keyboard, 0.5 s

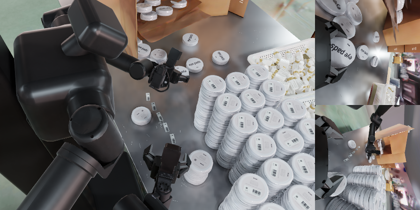R 41 788 409, 15 41 90, 97 13 -21, 107. L 119 956 913, 51 58 64, 78 -1 -62, 90. Camera 1016, 0 80 60, 100 -1 0

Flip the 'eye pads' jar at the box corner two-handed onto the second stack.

R> d18 r19 w58 i25 e6 j13 x1 L> x36
